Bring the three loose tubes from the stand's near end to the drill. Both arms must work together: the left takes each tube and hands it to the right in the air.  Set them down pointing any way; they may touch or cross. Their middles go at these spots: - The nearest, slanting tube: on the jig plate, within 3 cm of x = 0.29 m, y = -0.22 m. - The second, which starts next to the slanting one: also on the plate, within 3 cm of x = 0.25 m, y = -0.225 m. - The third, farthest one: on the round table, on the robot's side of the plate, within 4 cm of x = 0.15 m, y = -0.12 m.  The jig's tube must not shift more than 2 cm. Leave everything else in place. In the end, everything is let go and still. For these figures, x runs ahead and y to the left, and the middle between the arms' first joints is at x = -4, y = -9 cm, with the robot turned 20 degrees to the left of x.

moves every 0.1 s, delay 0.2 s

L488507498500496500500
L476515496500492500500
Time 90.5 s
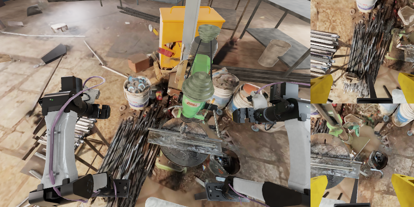C551 R611632337502588547600498500094 L433633341499588547600502498094

L456527493501485500500
L444531491503482500500
L436533488505480501500
L433532488506480502500
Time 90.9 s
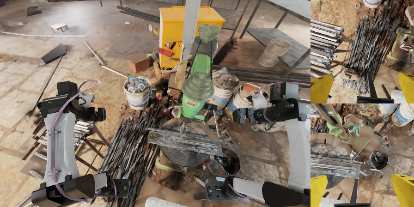C551 R611632337502588547600498500094 L426639339495590543600502507094

L433532484507480502460
L433532481507481503460
L436532474507481504466
L438533471507482504486
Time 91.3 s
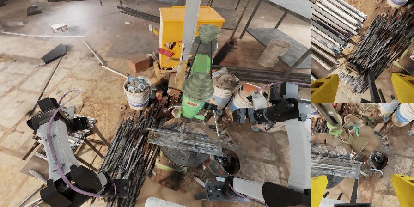C551 R611632337502588547600498500094 L401655330483591538592501539066

L440534465506482504493
L441534461505482504500
L446535455505482504500
L450535451505482504500
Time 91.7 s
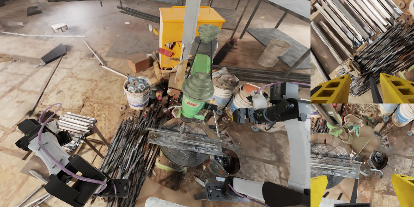C551 R611632337502588547600498500094 L382668317473590534578501562042

L455534446504482505500
L457534443504482505500
L462532444503484505500
L465530445503485505500
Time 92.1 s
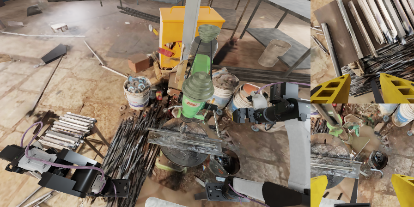C551 R611632337502588547600498500094 L367682297465590526560500580042

L472523457503489505500
L477517467503492505500
L484508485502497505500
L490502496502501504500
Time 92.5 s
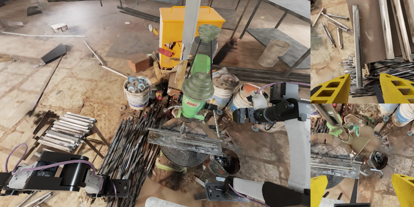C551 R611632337502588547600498500094 L358693278459589519542500591042

L495500502502503503500
L498500503502503502500
L499501503502502501500
L500501503
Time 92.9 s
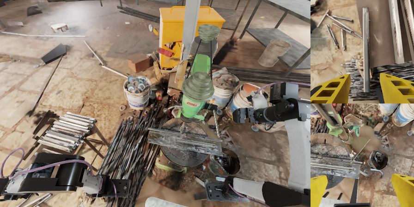C551 R611632337502588547600498500094 L355694275456588518539501592042

L500501502
hold
hold
hold
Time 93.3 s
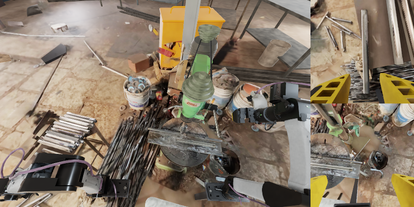C551 R611632337502588547600498500094 L355694276455587520541500591042

hold
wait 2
L504512499
L507523498
L511538497
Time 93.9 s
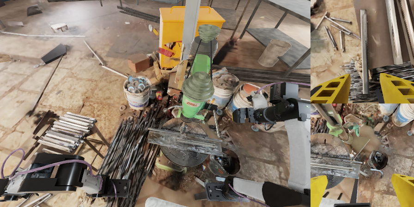C551 R611632337502588547600498500094 L355694276455587520541500591042

L509543496
L501540497500500503500
L494534498500501505500
L488522499500501507500
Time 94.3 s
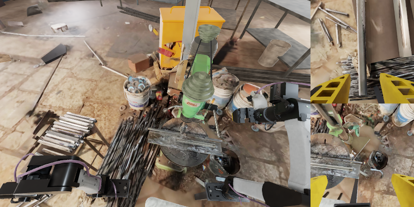C551 R611632337502588547600498500094 L362708275460589520540497591042

L486513499499500507500
L487508499499500507500
L489508499499500505500
L493506500500500503500
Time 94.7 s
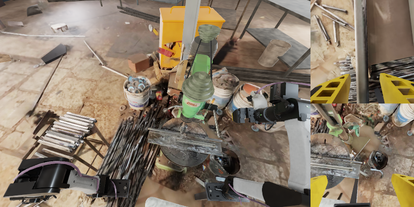C551 R611632337502588547600498500094 L362718275459589521541497591042

L495503500
L496499500
L497498500
hold
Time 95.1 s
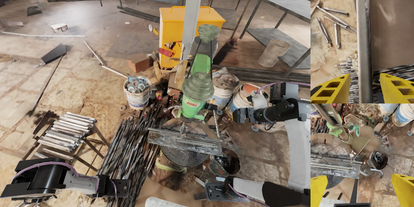C551 R611632337502588547600498500094 L360720275457588521541499591042

hold
hold
L500500500500500501460
L500500500500500501460
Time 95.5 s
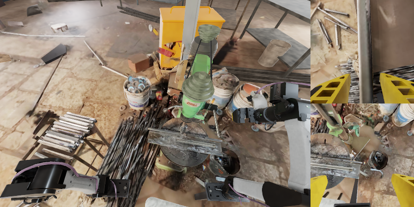C551 R611632337502588547600498500094 L359720275456587521541499591042

L500500500500500500480
L500500500499500500483
L500500500499500500483
L500500500499500500483
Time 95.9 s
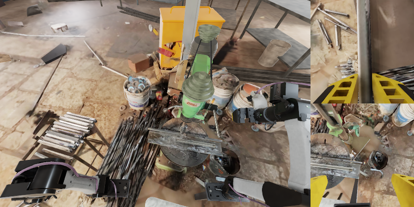C551 R611632337502588547600498500094 L359720275456587521541499591018

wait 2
L500485500
L500470499
R498511493500495500500 L501445504499501500490
R496523487500489500500 L498423509500503502490
R492540476501480501500 L501425534500511504490
R489545471504473501500 L513439558501519502490
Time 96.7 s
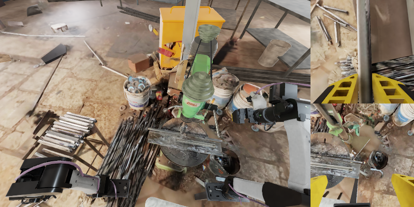C551 R611635336501589545600499501094 L362713275459589520541498591018

R483546469506467501500 L530463577501525498490
R479545471508463501500 L539477580501526495490
R473543472508460501500 L543481574501525498490
R469542471508459502500 L544480570502525501490
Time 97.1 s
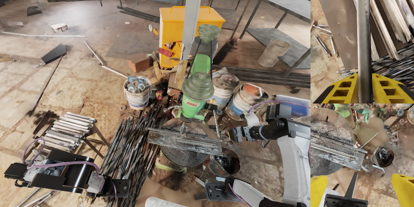C551 R609653324489591541598502521094 L366696294461588529561500579018

R463537470507459502460 L548481566502525503490
R459534469507460502460 L554487563502525502490
R453530467506461502467 L563492555502526501490
R447527464505461502487 L568493548502526501490
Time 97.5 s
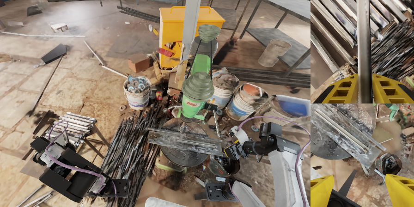C551 R602667314475590537586503550075 L380693315473588539581499558018

R441522462503462503493 L572491540502526501490
R438520461502465503500 L574489536503526501490
R436516461500470504500 L577490527503527501490
R438515462498476503500 L580491519503527501490
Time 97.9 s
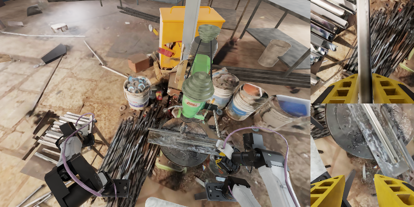C551 R583678302460588526552499585042 L407693334491589545597499522018

R439509468498483502500 L582492508503527500490
R438505474499489501500 L582492501503528500490
R436501481500494502500 L580492491503528500490
R434499485501496502500 L580492484503529500490
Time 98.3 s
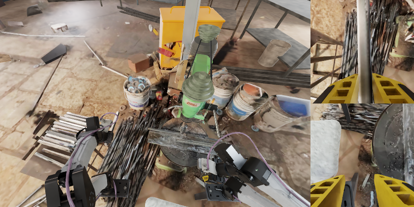C551 R562683285452588504510501600042 L436693339507589546599499485018

R441493491502498505500 L576492473503529499490
R446485494503498508500 L573492465503530499490
R461482500503500510500 L566493456502530498490
R475482502503501509500 L562494451502530498490
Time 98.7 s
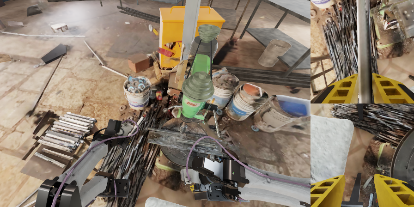C551 R546687278459591495496504600042 L463693331524588540586500448018

R487487504502502506500 L552496444502530498490
R491489502501502505500 L546498439502530498490
R492489501501501504500 L536498436502530498490
R492490501501501504500 L530498435501530498490
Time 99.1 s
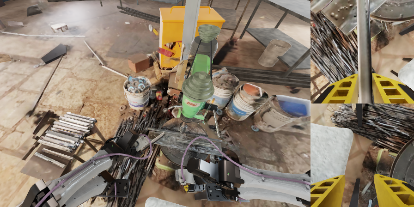C551 R540686278455589497496502600042 L484693313539588527558500418018

R493491501501500504500 L520497437501528498490
R496494501 L513496439501526498490
R493507500 L507494452501520498490
R488518500 L505494463501515498490
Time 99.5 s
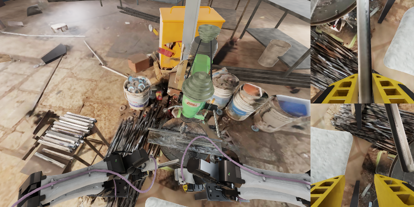C551 R538684278453588498497501600042 L493694292545588512525500403018

R484528499 L504494483501506497490
R486537499 L504494495501500497490
R492528499 L504494502500497497490
R496516500 L505493503500497496490
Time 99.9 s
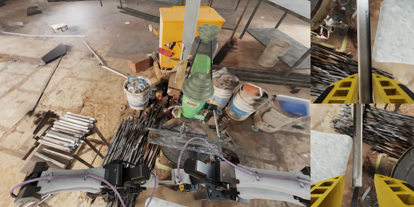C551 R534687278451587498496501600042 L494694276546589500500500400018

R498507500 L505493503500498496490
R502508499 L505493502500498496490
R505509499 L505493502500498497490
R507510499500500497500 L504494502501498497490
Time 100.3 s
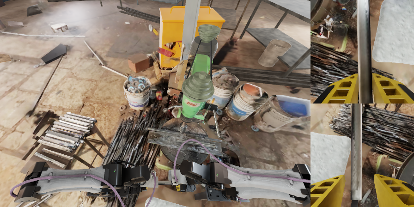C551 R531690278450586498497500600042 L494694277546589501501500400018

R507510499500500497500 L504495502
R505507499 L504495501
R502504499 L504496500
L504496500
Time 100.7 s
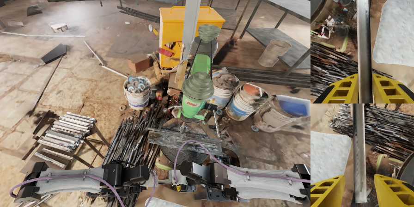C551 R532692278451587498497500600042 L494694277547588502504500400018

L503496500
L503497500
L503497500
L503497500
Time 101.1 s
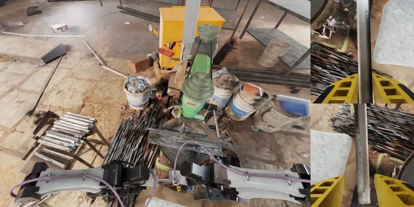C551 R532693278451587498497500600042 L494693277548588502504500400018

L502497500
L501498500
hold
hold
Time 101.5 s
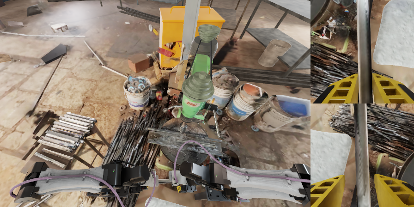C551 R532693278451587498497500600042 L495693277549587503504501400018

hold
R501499502
R500499504
R500499504
R500499503
R500498503500500500460
R500498502500500500460
R500498501499499500480
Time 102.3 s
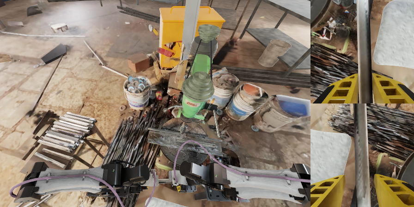C551 R533693278452588499497500600031 L495693277549587502504501400018

R500498501499500500483
R500498501499500500483
R500498500499500500483
hold
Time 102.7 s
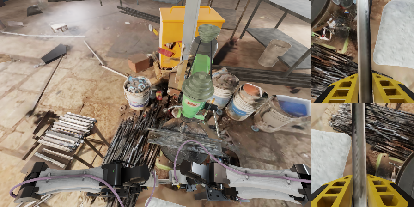C551 R533693279452588498496500600018 L495693277549587502504500400018

hold
hold
hold
hold
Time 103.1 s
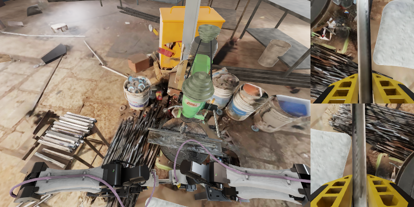C551 R533693279452588498496500600018 L495693277549587502504500400018

hold
hold
L499501500500501501523
L499501500500501501523
L499501499500501501519
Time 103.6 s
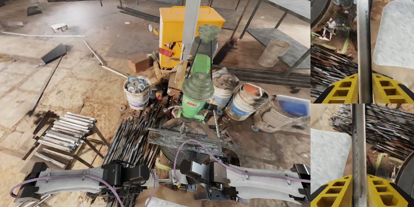C551 R533693279452588498496500600018 L495692277549587502504500400018

R495497500 L498503499
R493496501502499503490 L497504499
R493496501502499503490 L497504499
R493496501502499503490 L490491500499499502500
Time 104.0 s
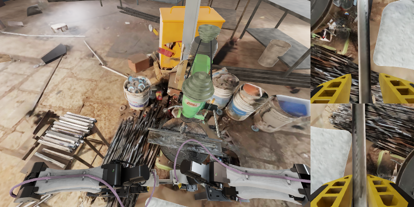C551 R534694278454589497497502600018 L496692277550586502503501400039

R493496502502500503490 L483478501
R495496502502500503490 L481474520499488501500
R496497501 L482478537499478502500
R510499507 L481497552498470505500
R523500512501502500490 L483509556496468506500
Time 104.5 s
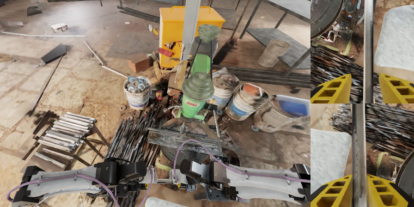C551 R533693279453588497497502600018 L494684282553584507511501401039

R540501518500503500490 L481513559497467504500
R555508519499503497490 L482509561498467501500
R563515516498501494490 L477505562500467498500
R564517512496499493490 L472505563501466498500
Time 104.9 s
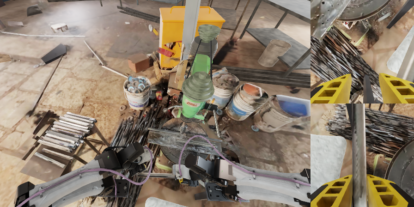C551 R535690284447585502501499600018 L488685298543588522544501410039

R562517508495497494490 L464503562502466497500
R560516504494495494490 L458501561503466497500
R558516500493492496490 L448500557503465497500
R554514497492491497490 L442501553503465498500
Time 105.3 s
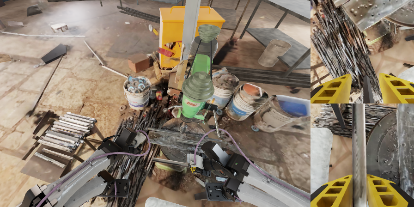C551 R553689296449585511514495599018 L478689318530589534575501434039

R549510497492490500490 L435502546503465498500
R542505498493489502490 L430503540503465499500
R536499504495488505490 L423503531503465499500
R532496509497489506490 L418503525503465499500
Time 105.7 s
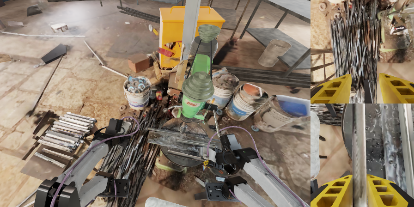C551 R576693305456589513522497598018 L455691336512589545596501473039

R527494514497490506490 L415503515503465500500
R524494517496492506490 L414503507503466500500
R521495520495494506490 L414504497502467500500
R520496521494496506490 L414504490502467500500
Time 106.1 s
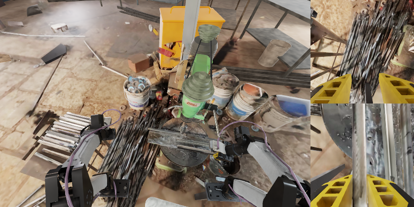C551 R591693315458590512519496598018 L428693343493588547599501513039

R518496522493497505490 L417504479502468500500
R518496524493498505490 L419504472502468500500
R514497518492499504490 L422505463501469500500
R511499511490500505490 L425506459501469500500
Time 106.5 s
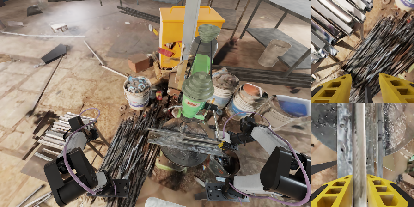C551 R602692330459590513517493598018 L400695338476588542587501548039

R501500495489500505490 L431506450501470501500
R495502483489500506490 L435506444501470501500
R490502474488500507490 L443505440501471500500
R489502473488500507490 L447505441501473500500
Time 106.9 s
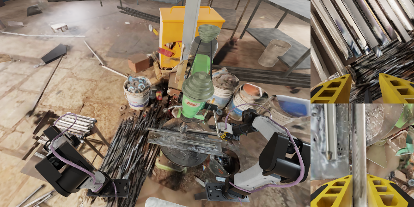C551 R608691341461591515516490598018 L375697323464588531566501575039

R489502474488500508490 L459504452501478500500
R489502474488500508490 L468505462501483500500
R489502476489500507490 L483504480501490500500
R489502479491500507490 L492503491500494500500
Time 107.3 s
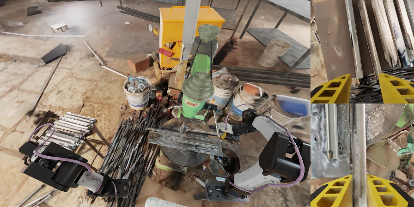C551 R609691340461591514516492598018 L359698305456587520542501591039

R489501483493500506490 L497503497500497499500
R491501487494500505490 L498503498
R493500492496500503490 L499503499
R496500496 L500504498
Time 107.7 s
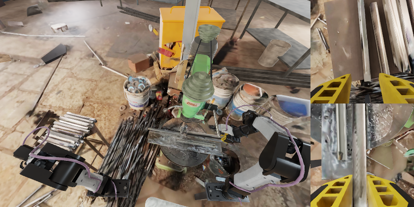C551 R607691336457590508516498599018 L356698302454587518538501593039

R498500499 L500503498
L500502499
hold
hold
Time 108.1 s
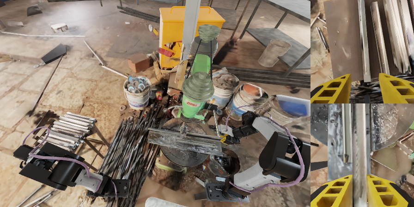C551 R606691334455589506516502599018 L356698302455587518537500593039

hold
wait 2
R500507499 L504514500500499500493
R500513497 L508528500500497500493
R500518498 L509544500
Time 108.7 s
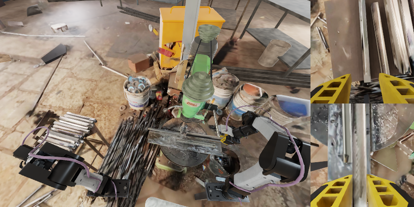C551 R606691334455589506516502599018 L355698302455587518536500593038

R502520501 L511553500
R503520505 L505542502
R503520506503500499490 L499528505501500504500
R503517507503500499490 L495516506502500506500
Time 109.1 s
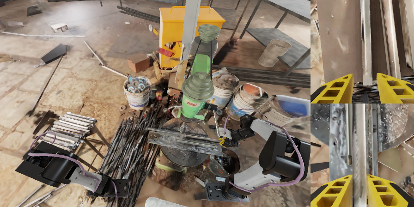C551 R605697332454589504516504599018 L359712300458589515533500594033

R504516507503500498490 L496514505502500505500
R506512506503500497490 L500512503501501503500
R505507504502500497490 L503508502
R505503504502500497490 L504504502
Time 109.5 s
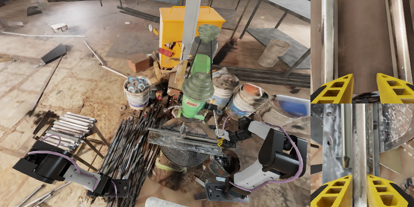C551 R604701332453588505517503599018 L357718300455588515532500595033

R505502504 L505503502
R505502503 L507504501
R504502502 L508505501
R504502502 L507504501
